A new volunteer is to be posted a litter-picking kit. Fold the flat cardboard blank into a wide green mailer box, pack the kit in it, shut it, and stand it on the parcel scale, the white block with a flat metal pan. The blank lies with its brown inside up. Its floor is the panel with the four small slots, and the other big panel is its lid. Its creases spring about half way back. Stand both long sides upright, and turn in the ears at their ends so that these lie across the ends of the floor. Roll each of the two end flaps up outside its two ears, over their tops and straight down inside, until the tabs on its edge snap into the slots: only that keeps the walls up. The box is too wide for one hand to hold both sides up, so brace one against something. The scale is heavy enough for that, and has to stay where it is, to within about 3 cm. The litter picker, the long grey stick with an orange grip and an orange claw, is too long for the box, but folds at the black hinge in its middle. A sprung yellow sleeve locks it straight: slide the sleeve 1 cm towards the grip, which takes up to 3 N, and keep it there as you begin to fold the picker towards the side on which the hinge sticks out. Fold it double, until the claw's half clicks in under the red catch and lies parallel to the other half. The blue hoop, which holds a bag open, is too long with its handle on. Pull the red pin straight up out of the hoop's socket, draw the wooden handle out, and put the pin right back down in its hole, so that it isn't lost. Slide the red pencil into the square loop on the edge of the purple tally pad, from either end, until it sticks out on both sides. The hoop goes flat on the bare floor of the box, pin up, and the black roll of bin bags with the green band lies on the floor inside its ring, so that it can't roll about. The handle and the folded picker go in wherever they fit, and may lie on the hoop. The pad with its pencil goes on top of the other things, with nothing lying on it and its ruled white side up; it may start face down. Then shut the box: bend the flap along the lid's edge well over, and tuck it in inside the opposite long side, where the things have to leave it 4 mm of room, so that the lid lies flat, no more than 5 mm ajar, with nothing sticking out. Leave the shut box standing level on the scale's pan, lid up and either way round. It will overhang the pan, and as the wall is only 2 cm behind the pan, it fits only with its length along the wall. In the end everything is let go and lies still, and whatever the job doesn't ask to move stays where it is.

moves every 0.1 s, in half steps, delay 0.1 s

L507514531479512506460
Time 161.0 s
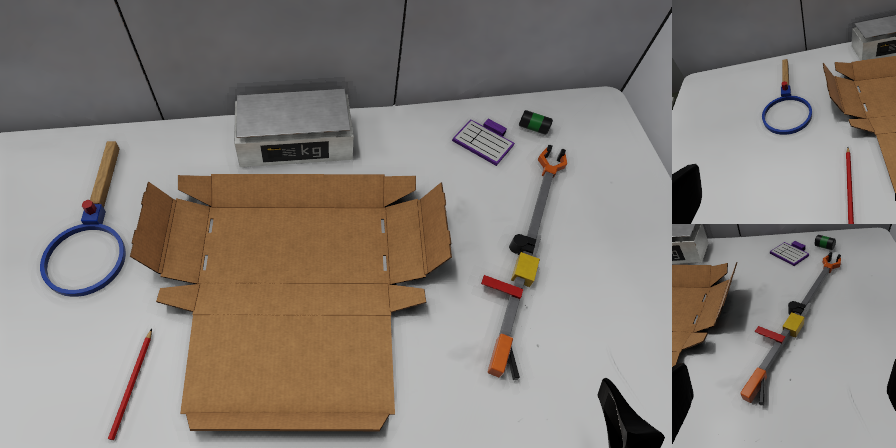C557 R568612283490545589600503510100 L422606268495544590599515498101

L516528560458524512460
L533538582447534522460
L538534577453536523469
L539520563471528523482
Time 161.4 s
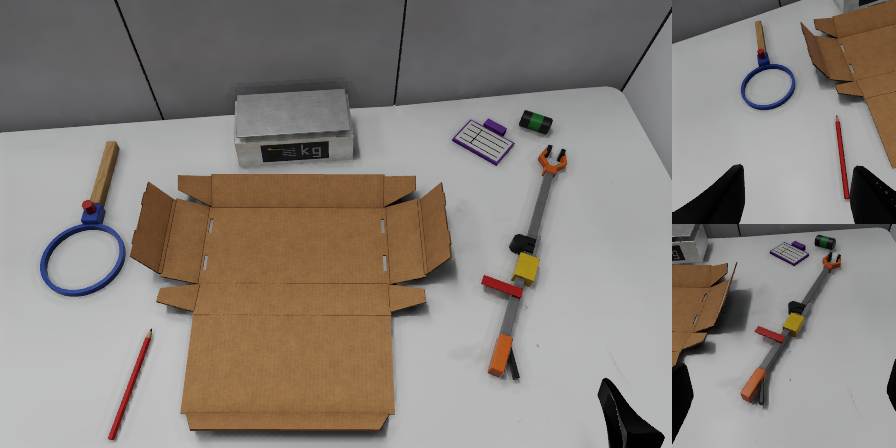C557 R568612283490545589600503510100 L424612276503565576596519480048

L560524559477528526494
L573532566480530534500
L590546562479536540500
L599550553483540542500
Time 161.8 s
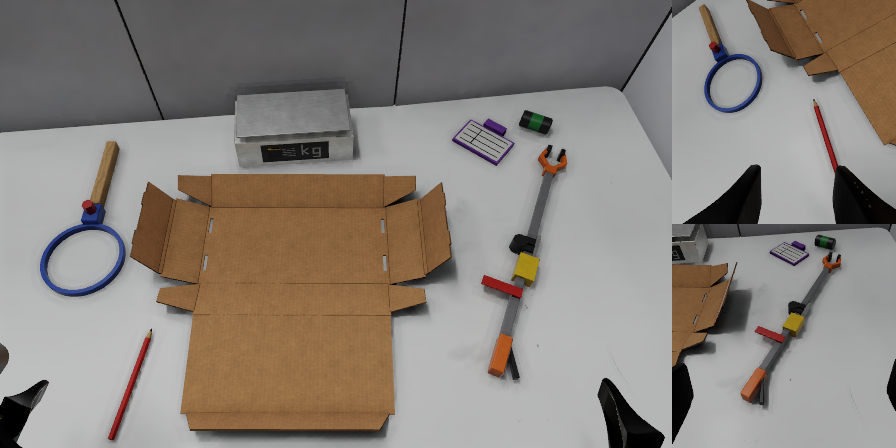C557 R568612283490545589600503510100 L432617285505576565587528460036

L608552538490542539500
L614554527494542538500
L613558512496542534500
L614562503498544534500
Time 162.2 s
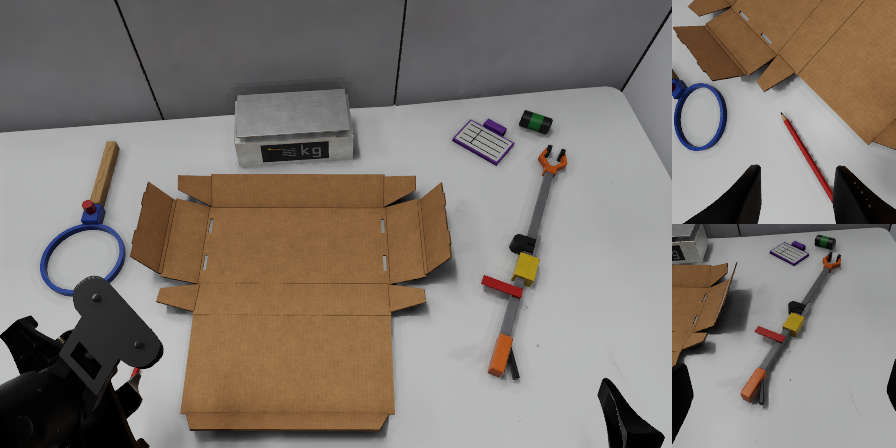C557 R568612283490545589600503510100 L448627291499583556566542438036

L612566490500544532500
L609566480503544530500
L604570469505544527500
L599572461505544527500
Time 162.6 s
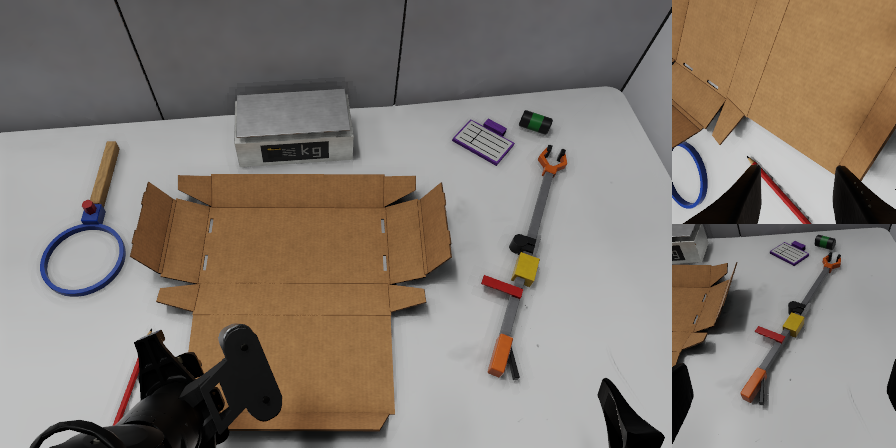C557 R568612283490545589600503510100 L468640289496584555533553422036

L594574452507544525500
L591576446507546525500
L562550463506530515500
L534524484503514506500
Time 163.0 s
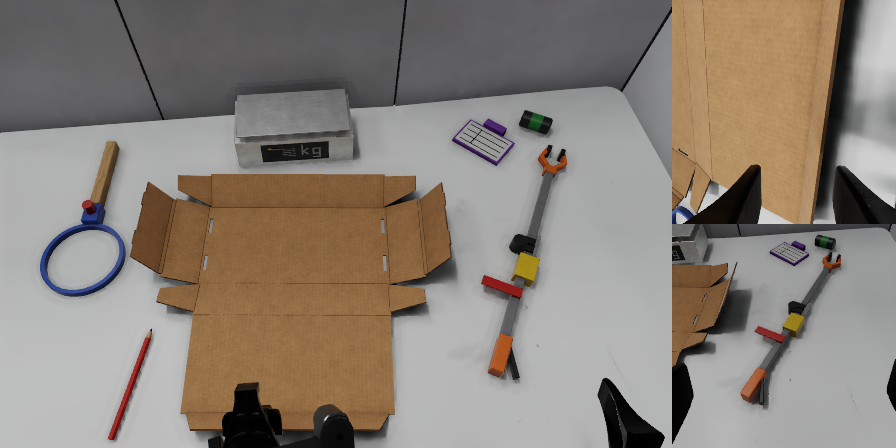C557 R568612283490545589600503510100 L482653281498582557503557418036

L514504498
L508500501
L506502501
L506502501
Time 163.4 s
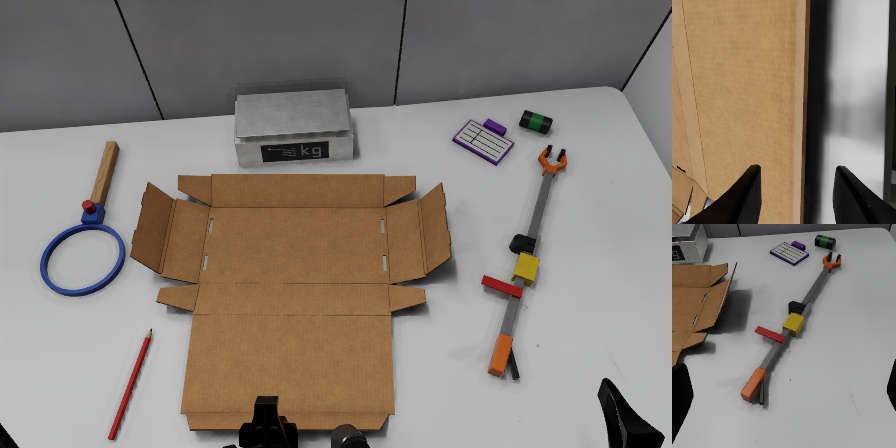C557 R568612283490545589600503510100 L484654280499581558499558419036

L504500500
hold
hold
hold
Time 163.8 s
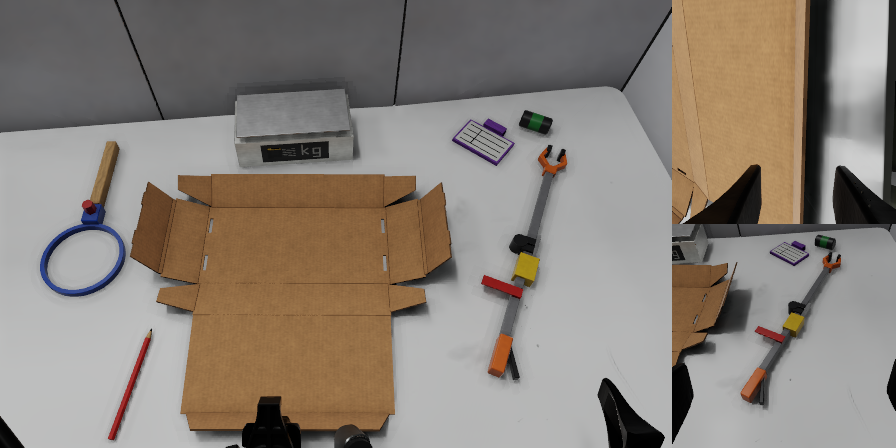C557 R568612283490545589600503510100 L485654280499581558500558419036

hold
L499514508
L500528518
L499538526
L499540528
L495542528
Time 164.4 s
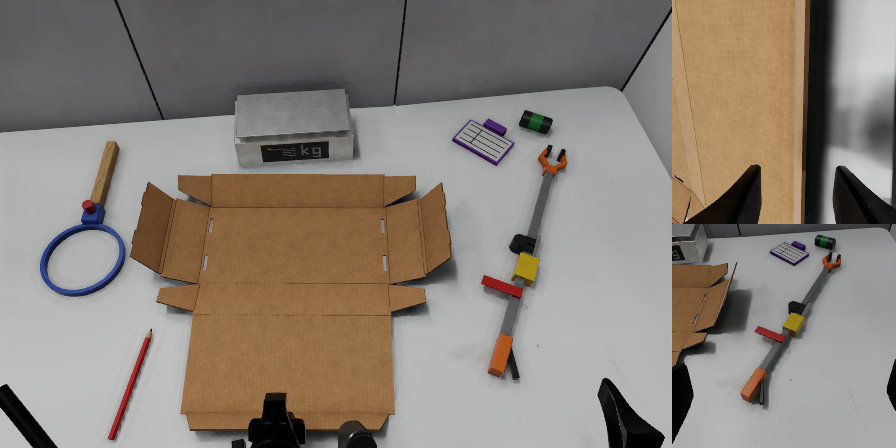C557 R568612283490545589600503510100 L486658283499581559499559419036

L493542527
L492530519
L493518509
L492508501
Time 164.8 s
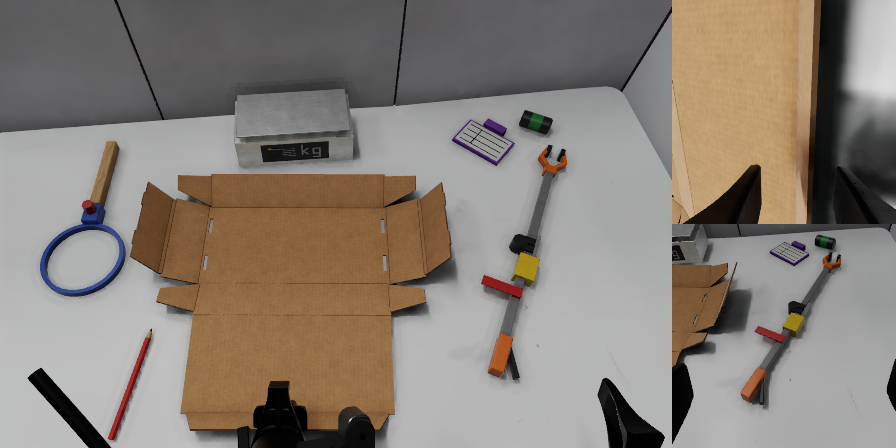C557 R568612283490545589600503510100 L486663287500581559499559419036

L492506499
L492506499
L492506499
L492504499
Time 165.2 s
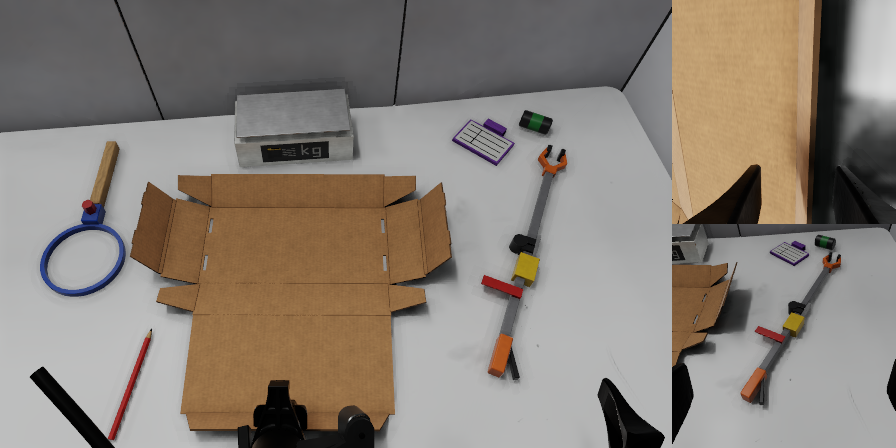C557 R568612283490545589600503510100 L486664287500581559499559419036

L494502499
hold
hold
hold
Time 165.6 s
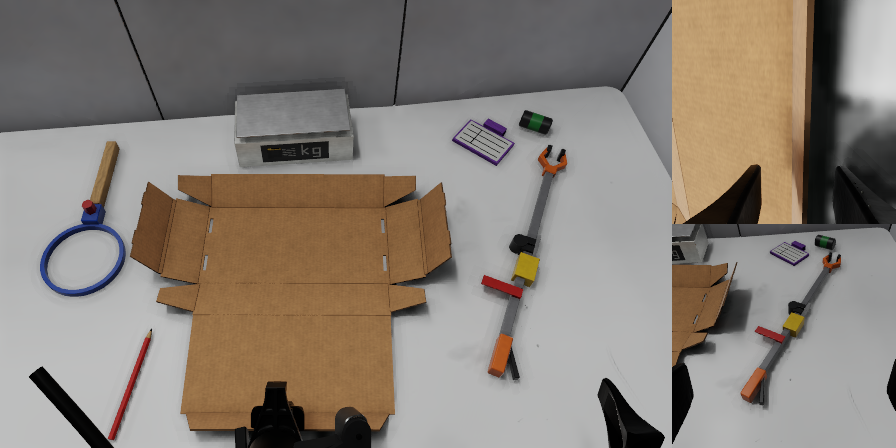C557 R568612283490545589600503510100 L485664287499581558499558419036

hold
L500500500500500500464
L500500500500500500464
L502498500500500500480
hold
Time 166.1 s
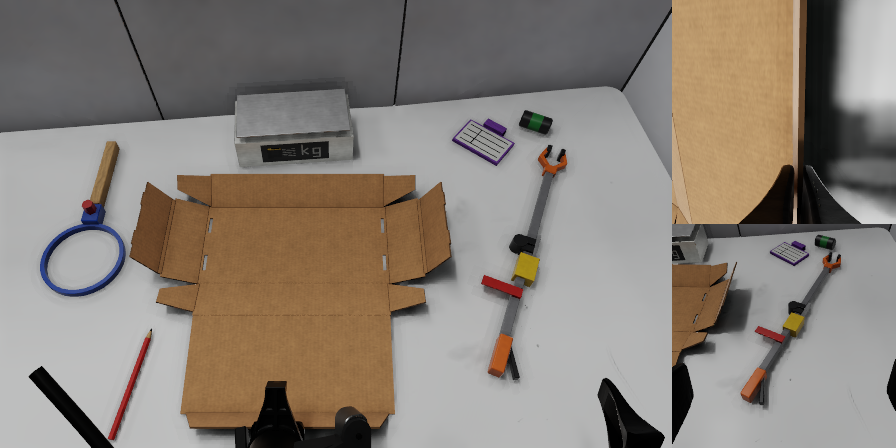C557 R568612283490545589600503510100 L485664287499581559499559419003

L506500517
L510498535500496500500
L515496550500494500499
L518494554500494500499
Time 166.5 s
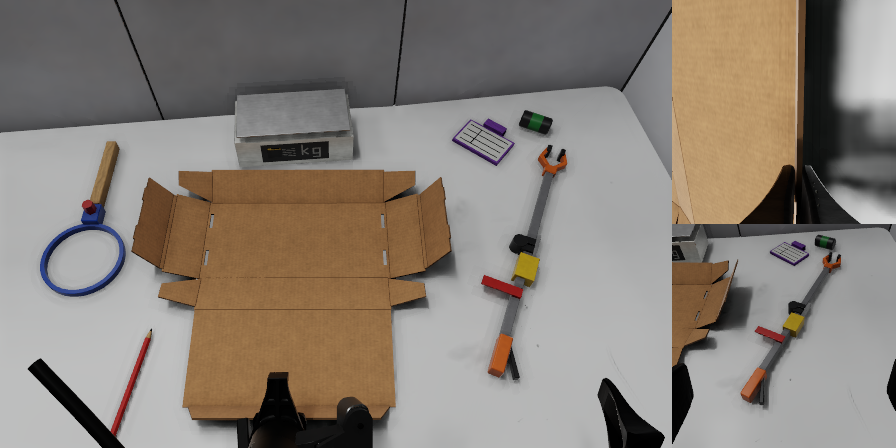C557 R568612283490545589600503510100 L486664291499581559500559419002

R498478538484500502460 L518494554500494500499
R498454574469500505460 L518494554500494500499
R492448608465500506460 L518494556500494500499
R488452625468502502460 L516492560502494500499
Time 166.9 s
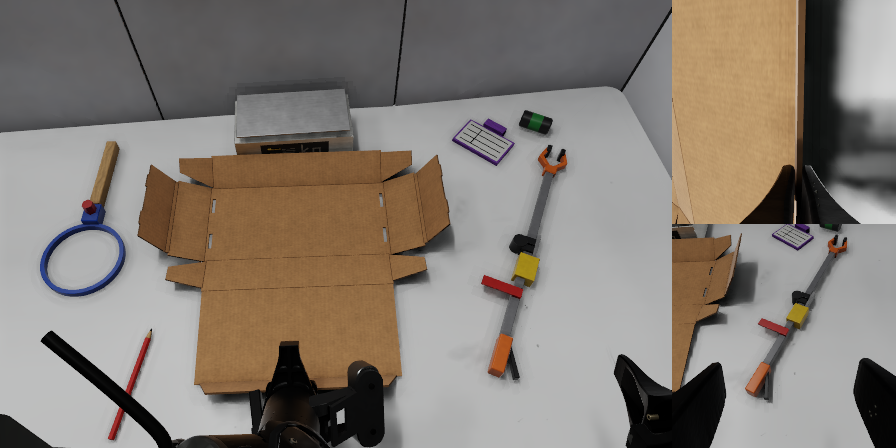C557 R567609289488556582599506510060 L489664298497582557503558418002

R481476633470502499460 L515488568504494500498
R477494634472502499464 L513488568504494500498
R469514631476502497480 L508476553500496502498
R466526627478500496500 L504466539496498502498
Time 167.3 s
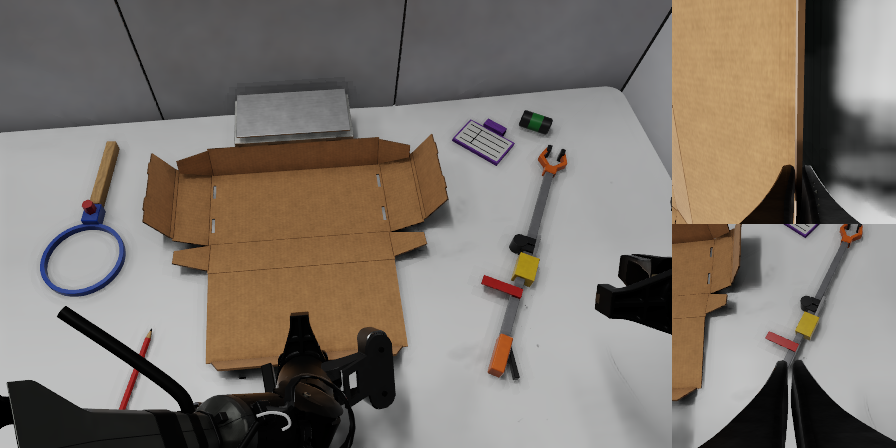C557 R564606310488572569599509508001 L491664307496582557506557418002

R463540621478500496500 L501448530486498500498
R461548616481498494500 L497436528480500500498
R458562610483498494500 L496418536472500497498
R454570604483498494500 L495408546468500496498
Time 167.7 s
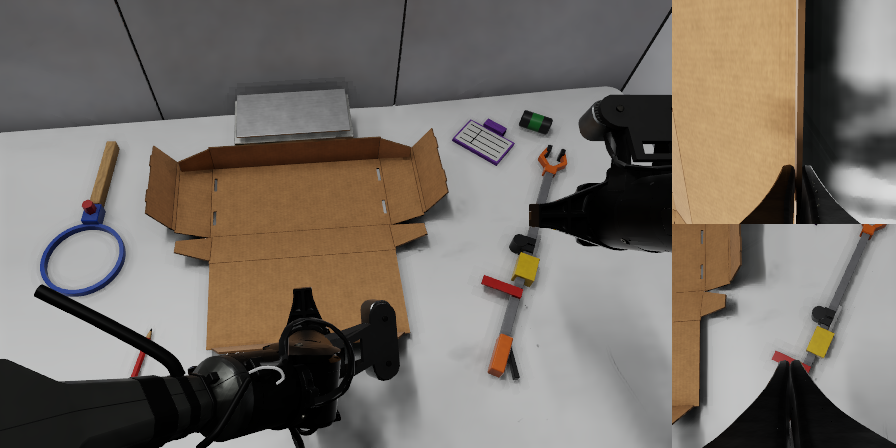C557 R558613326490581557599508507000 L492660309495587550506550414002

R453578595485498494500 L494406556474500495498
R454584589485498492500 L491408565484500496498
R453592581487498493500 L488422571
R454596573487496493500 L488432575
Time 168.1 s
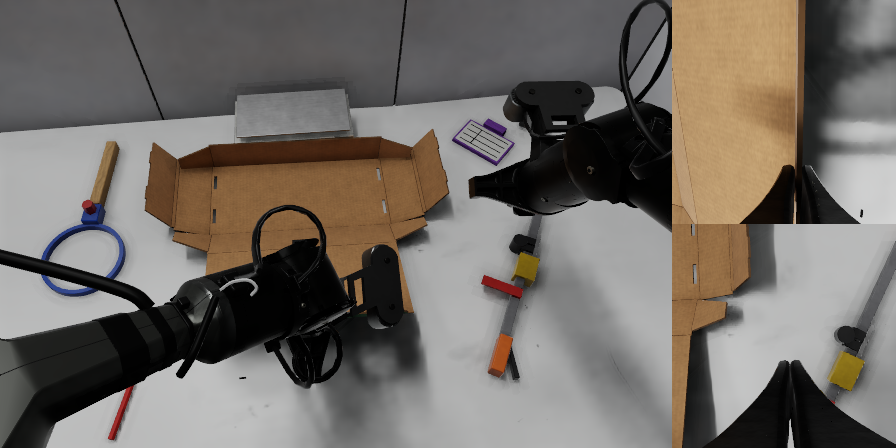C557 R550629343492589545600505507000 L492647313495595530507530405002

R454602567487496493500 L487450577510500497499
R453606561487496493500 L487466579512500497498
R469570543494498495500 L489484567512500497499
R485532525 L492496551508500499499
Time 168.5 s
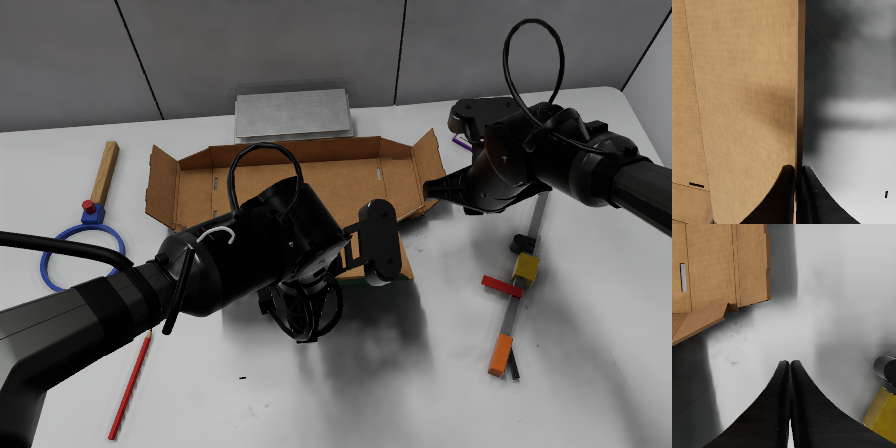C557 R542647352495593535600502508000 L491638320496595530507530405002

R496504516 L496502534506500501498
R498496514 L497502528506500501498
R499498512 L498504522
R499498512 L498504522
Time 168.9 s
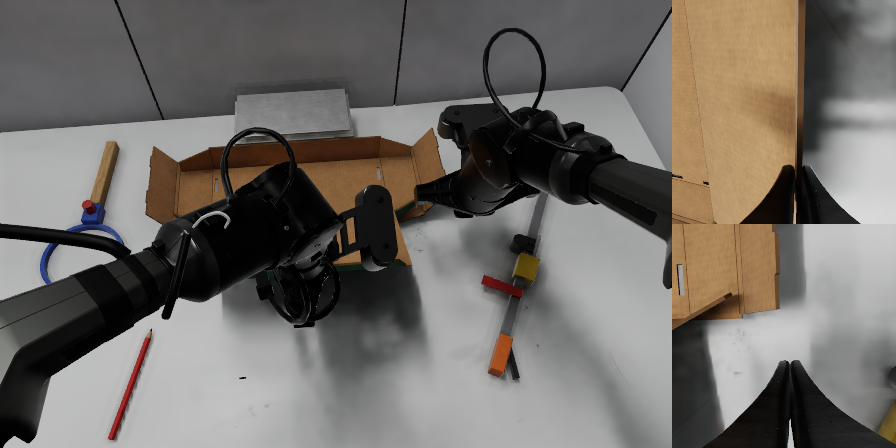C557 R541649353496594535600501508000 L490638323497595531508531405002

R499498510 L498504520
R500500504 L498504520
L498504522
L498504522
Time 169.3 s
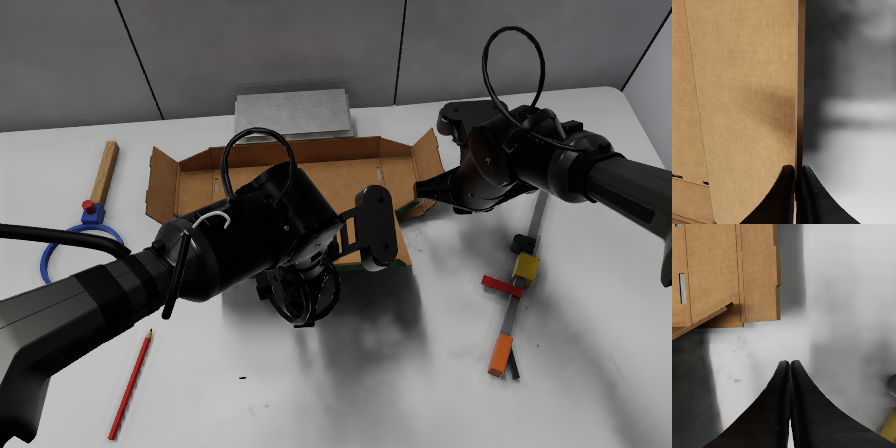C557 R541649354496593536600501509000 L490638323497595531508531405002

L498504520
L498504520
L497504524
L497504528
L497504526
L495504524
L498504522
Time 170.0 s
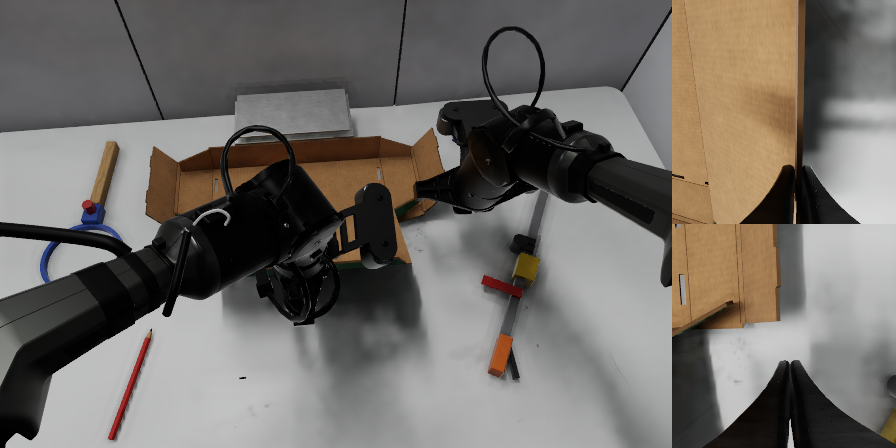C557 R541649354496593537600501509000 L490638324497595531508532405002

L498504522
L498504522
L498504522
L498504520
L498504520
R460516498 L498504520
R418532495 L498504520
R417550501 L498504520
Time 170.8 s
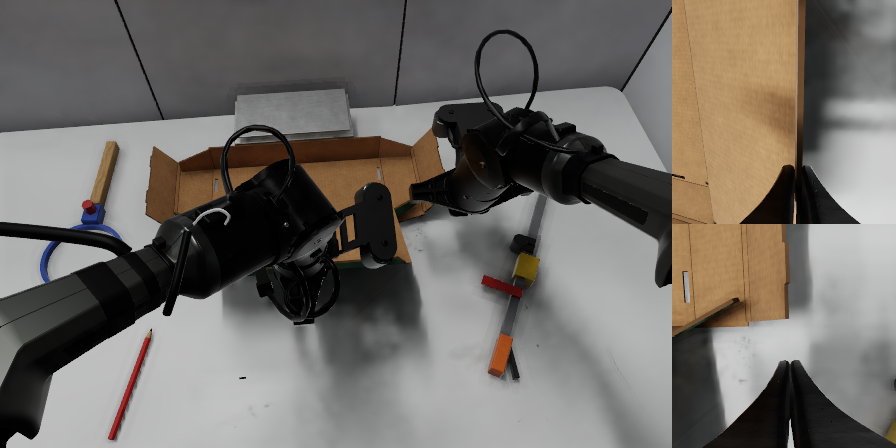C557 R538650354496593536600501509000 L490638324497595531508532405002

R439556509 L498504520
R467536541506502503500 L498504520
R484514571510502503500 L498504520
R488492591514500504500 L498504520
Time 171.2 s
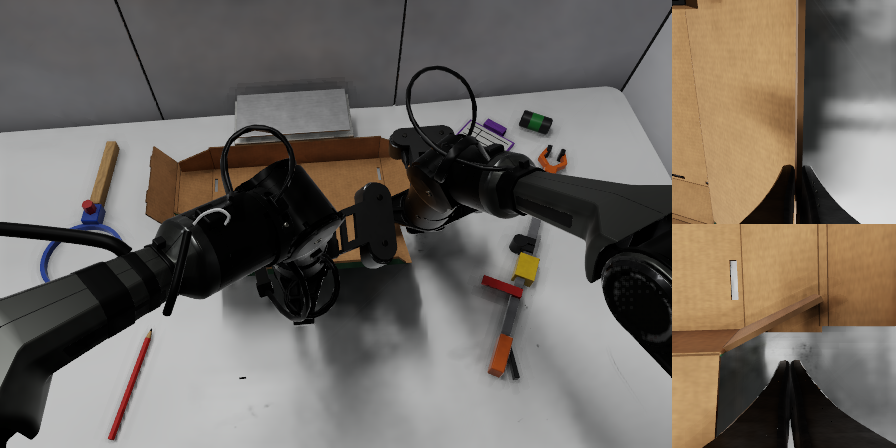C557 R527660355496593536600500509000 L490638324497595531508532405002

R495482600514500502500 L498504520
R497462604518500500500 L498504520
R499446602520500500500 L498504516
R499450604520500500500 L498502514
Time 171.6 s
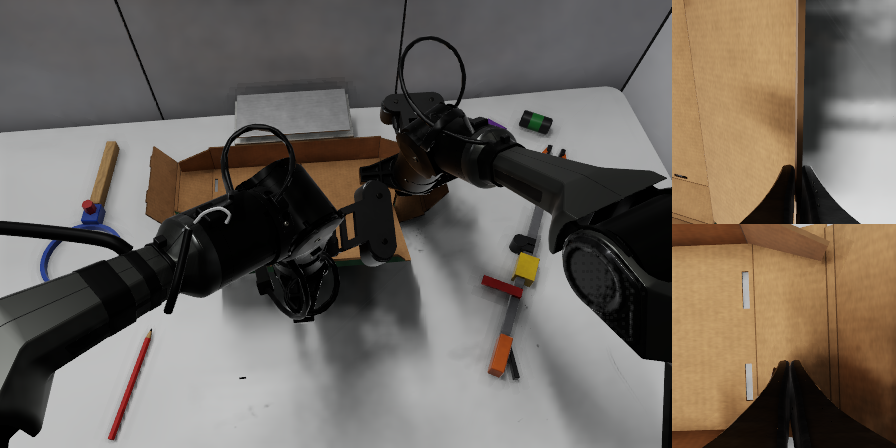C557 R525657372494589544600502509000 L490638325497595532508532406002

R500462609518500500500 L499502512
R503486601516500498500 L499502510
R506502593512500497500 L497502508
R508526557506500499500 L497502508
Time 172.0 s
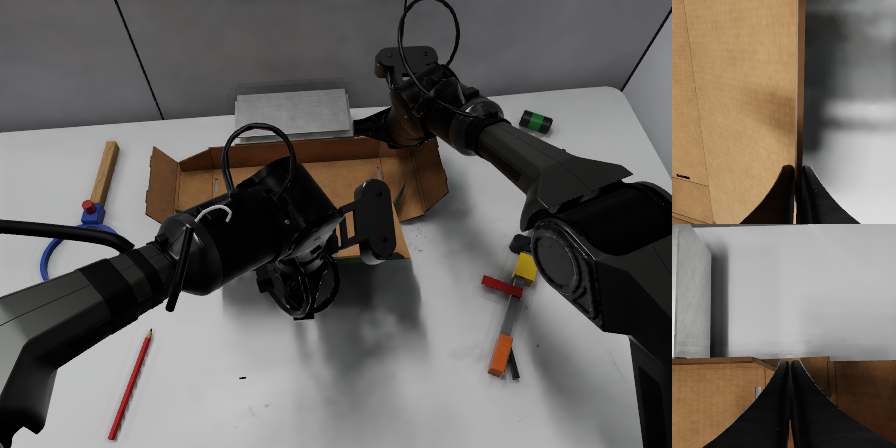C557 R522653390493583555600502510000 L490638325497594533508533406002

R509542525 L499502508
R512534479496502498500 L499502506
R511518451494500499500 L500500504
R514498431492500501500
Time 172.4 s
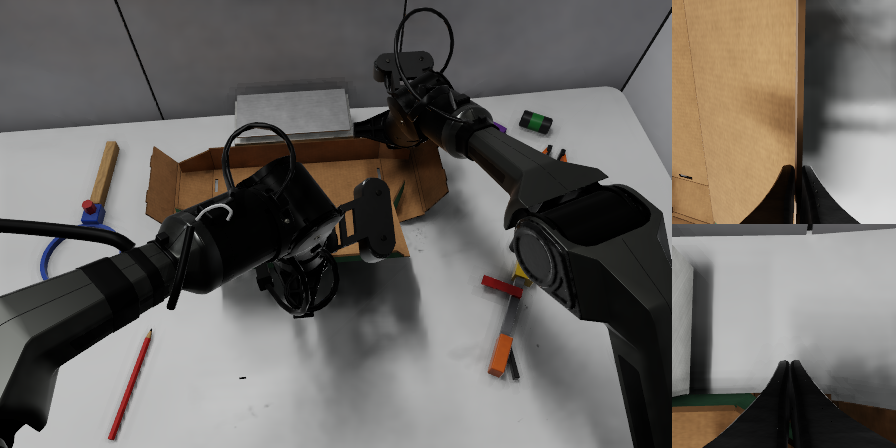C557 R524659393494583555600501510000 L490638326497594533508533406002

R517492421485500504500
R520458428480498518500
R523424436476498532500
R547416455479498542500
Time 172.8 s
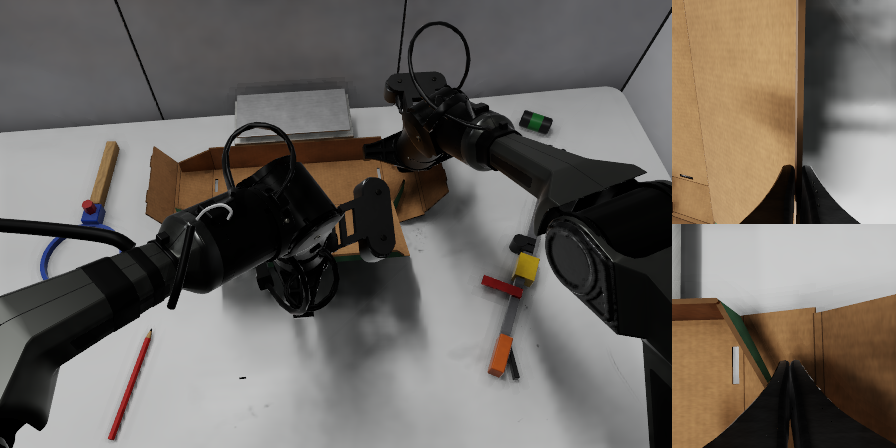C557 R526659382492587549599503510000 L490638326497594533508534406002

R574430466481498544500
R597468482487496547500
R603496493491496547500
R567518497496496538500
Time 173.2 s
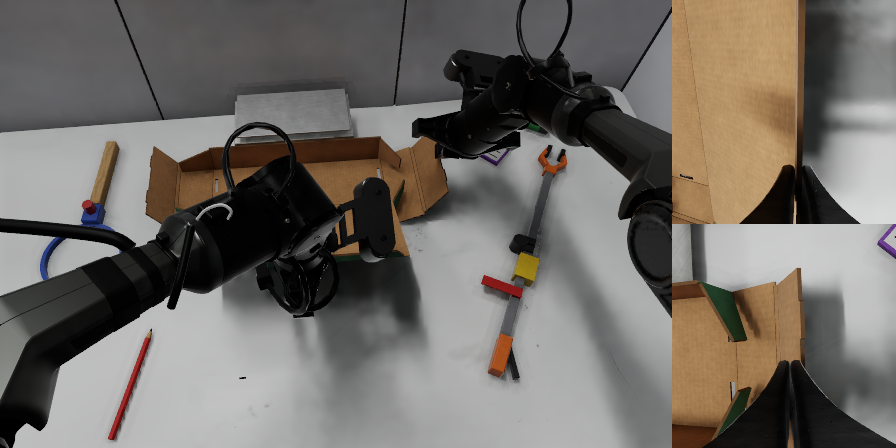C557 R539649377469587539595531508000 L490638326497594533508534406002

R527530497499496526500
R490542495500496518500
R478550496498496516500
R468548498501498510500
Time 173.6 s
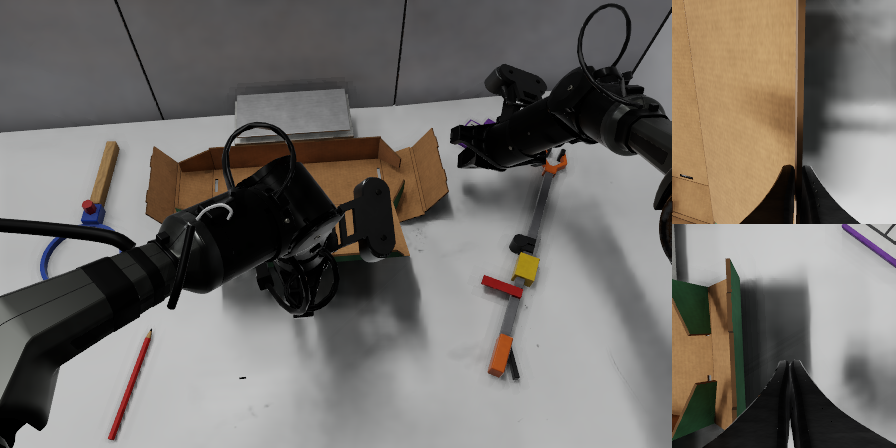C557 R545654376456582537589544508000 L490638326497594533508534406002

R458544499501500506500
R450542500
R442540498
R452530499
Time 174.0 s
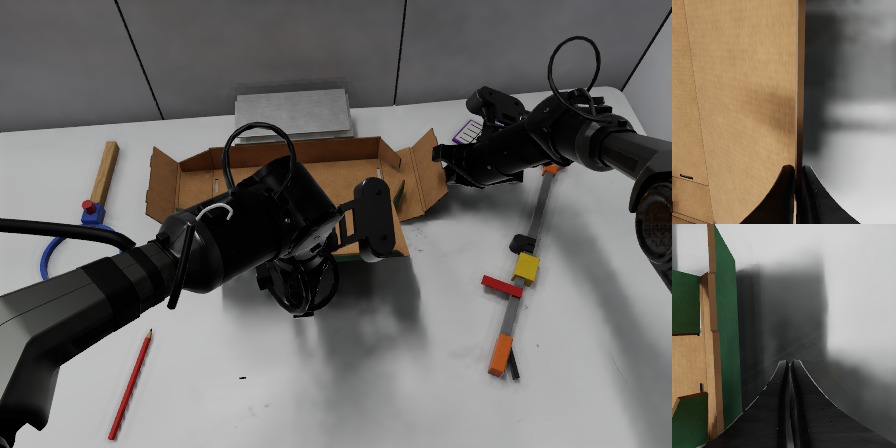C557 R539663376454581537588547507000 L490638326497594533508533406002

R464520500
R464510498
R460504498
R466500498501500506500
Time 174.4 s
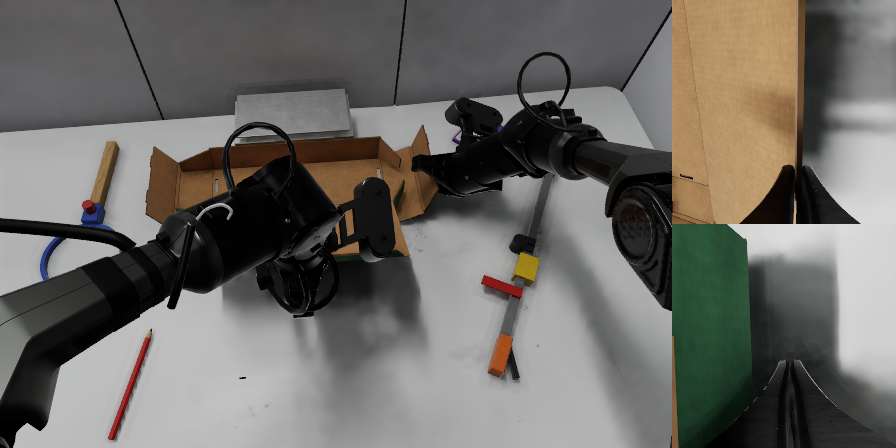C557 R533666375454581537588546508000 L490638326497594533508533406002

R472498497499500508500
R474484495498500516500
R475472493496498522500
R467460490495496530500
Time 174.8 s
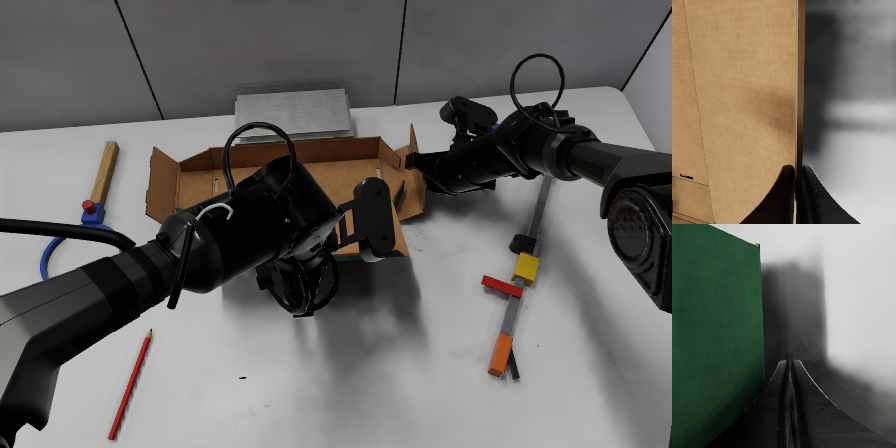C557 R531666376453579539588548508000 L490638326497594533508534406002

R461450490494496534500
R467456492497496526500
R474464495500496516500
R480468496503494510500
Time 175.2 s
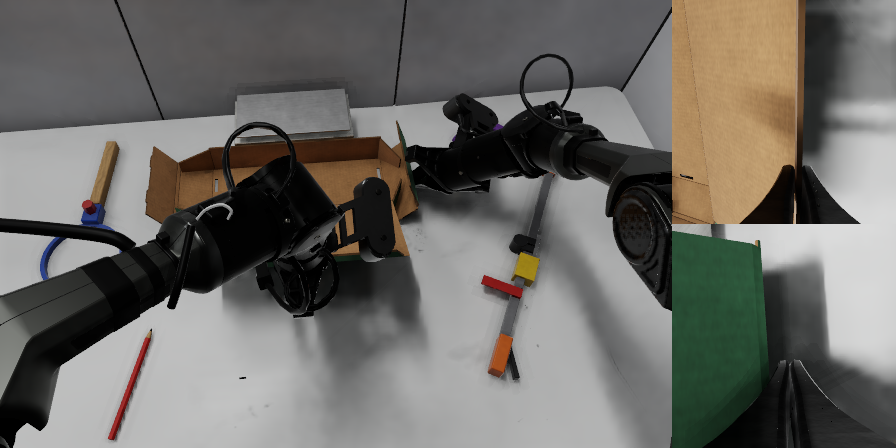C557 R528663375444574537581559504000 L490638326497594533508534406002

R484470496503494508500
R484472496503494508500
R484472496501496508500
R488476499501496506500
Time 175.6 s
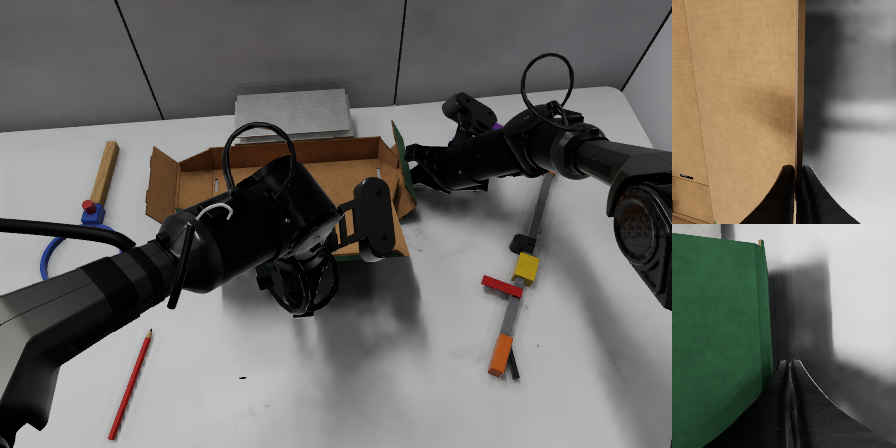C557 R527662375443573537580560505000 L490638326497594533508534406002

R492484501
R496490502
R500496504
R500498504
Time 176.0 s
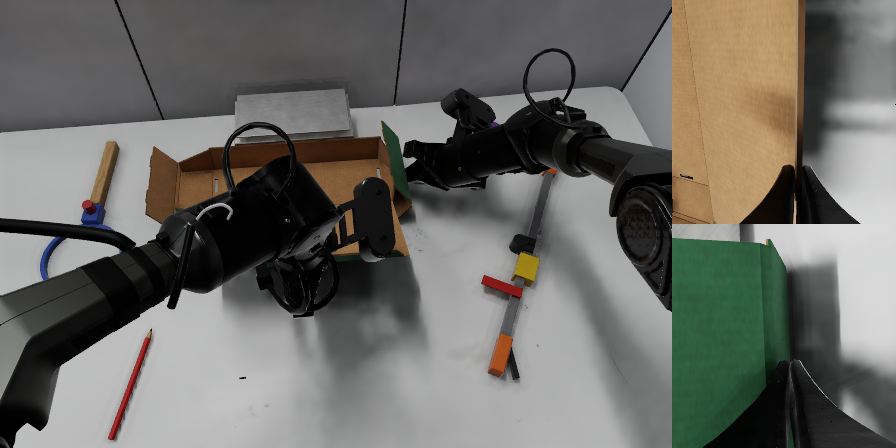C557 R526660375440572536578562507000 L490638326497594533508534406002

R500498502
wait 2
R496490502500502500540
R492480501500502500540
R476478499500502500540
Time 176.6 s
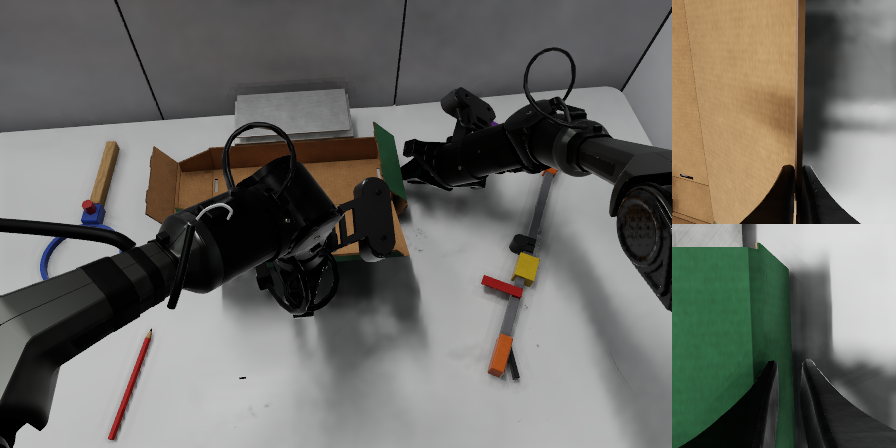C557 R526659375440571536578562506021 L490638326497594533508534406002

R462482496502500498522
R459498491500498496509
R462510494
R474520497499502492500
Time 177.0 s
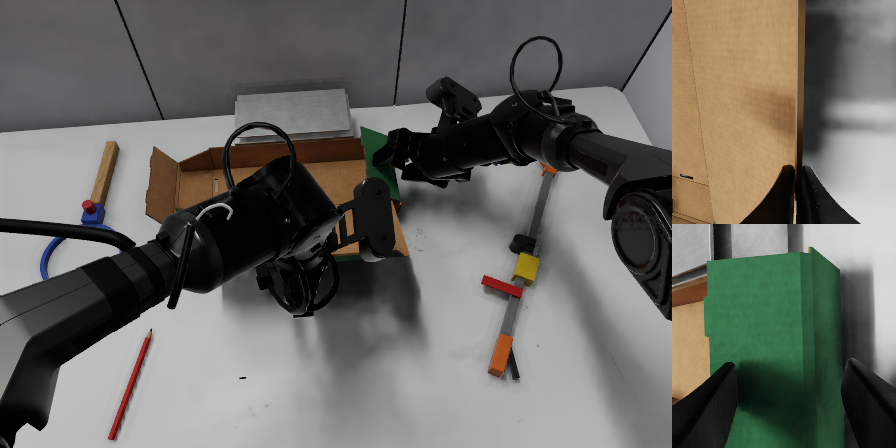C557 R518654374438569536576564508054 L490638326497594533508534406002

R482528500499502488500
R490534501499504472500
R492536499500504460500
R500540500502504442491
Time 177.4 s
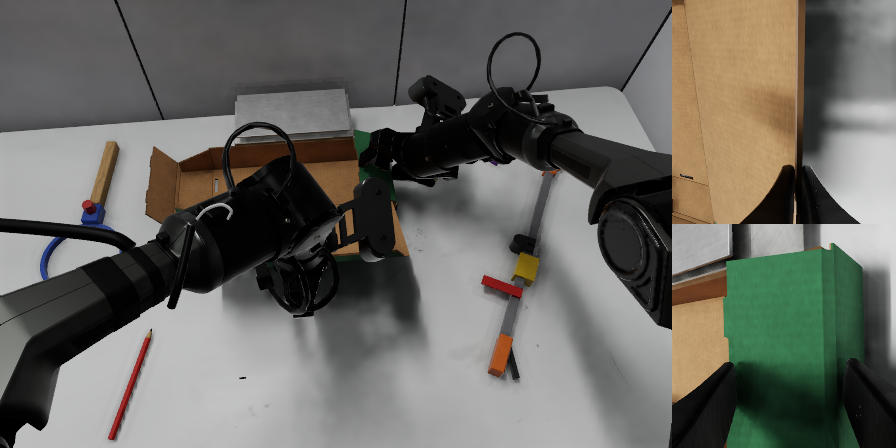C557 R515654374443574537581558508054 L490638326497594533508534406002

R502544498503502432491
R506544499504504428491
R508548499506502428494
R512554497503502440493
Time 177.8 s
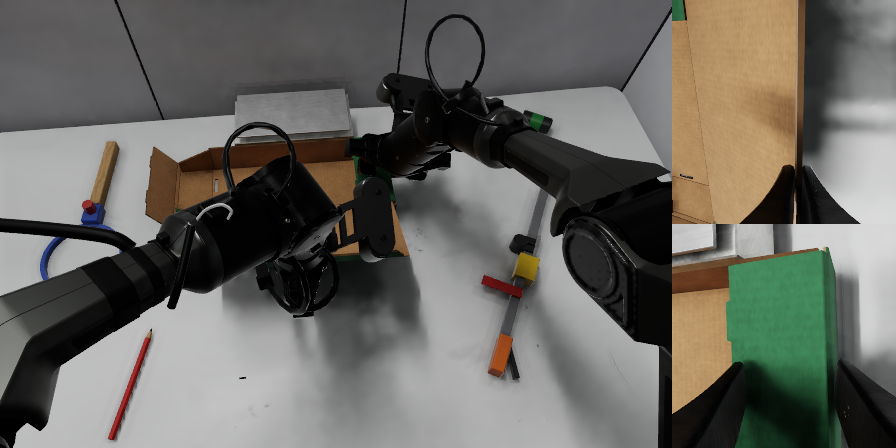C557 R514655375472587540596527509044 L490638326497594533508533406002

R516566498501502452495
R523572496498502468500
R527576493494500479500
R529580491490500485500
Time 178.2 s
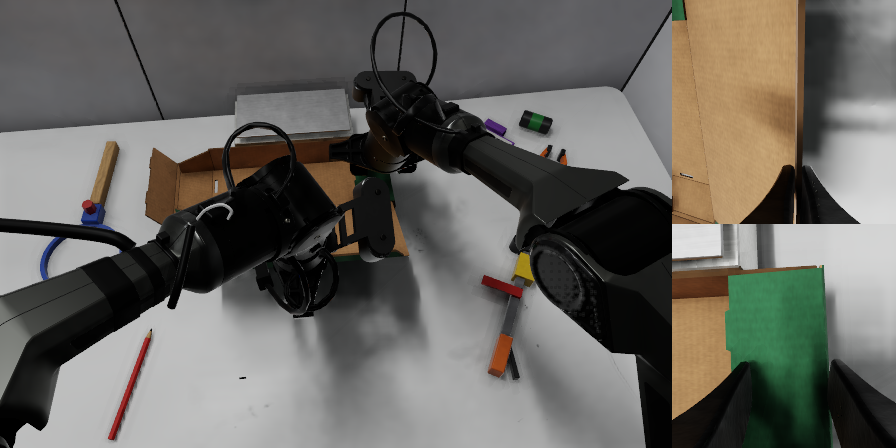C557 R514654376490588546599506509039 L490638326496594533508533406002

R529580489490500485500
R529580489490500483500
R529580489488500481500
R527580489488500483479
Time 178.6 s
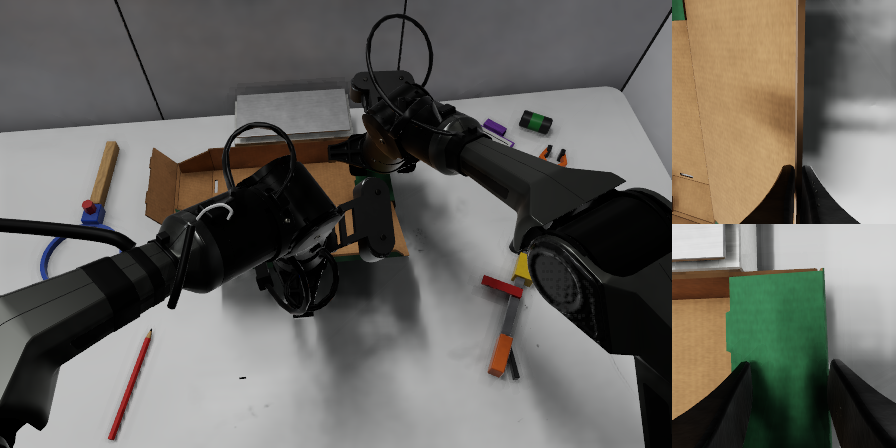C557 R514654376492588547599504510038 L490638326496594533508533406002

R530580487488502485479
R524580485485500488489
R526582483485502488500
R526578485485502488500
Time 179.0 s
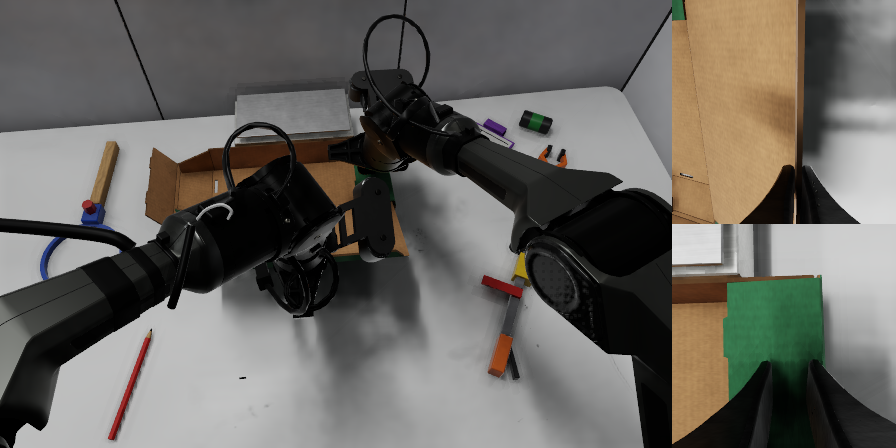C557 R514654377493587548599502510018 L490638326496594533508533406002

R526576485485502488500
R526576485485502488500
R526576485485502488500
R526576485485502488500
R526576485485502488483
R526576483485502488483
R532576485485502488500
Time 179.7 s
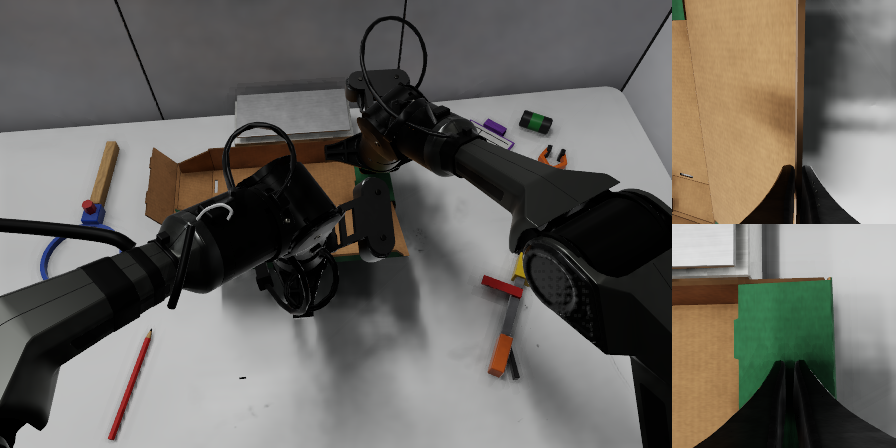C557 R513654377492587549599503511005 L490638326496594533508533406002

R536576484483504488500
R536576484483504488500
R536576484483504488500
R536576484483504488500
R536576484483504488500
R536576484483504488500
R536576484485504488500
R536576484483504488500
R536576484483504488500
R538576484483504486500
R536576484483504488500
R530554483483504492500
R524530483484504496500
R518512482484504500500
R514492481484502502500
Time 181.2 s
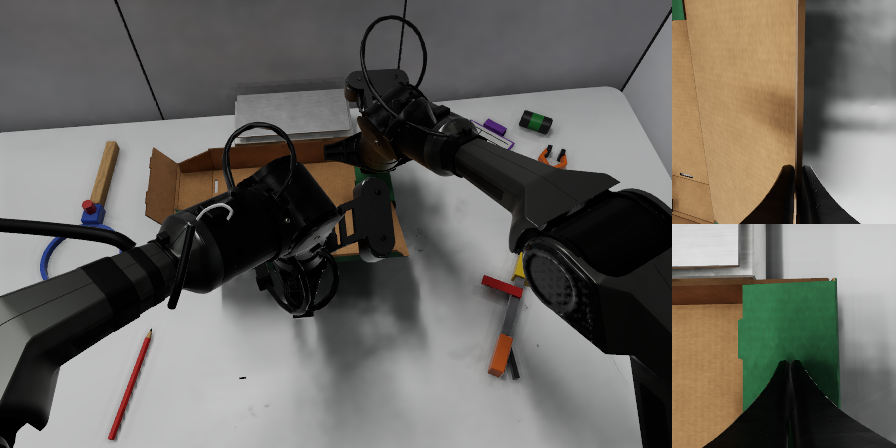C557 R513654377491587548599504511000 L490638326496594533508533406002

R526480483484502516500
R535466490489500531500
R557474498491500545500
R569482512498500554500
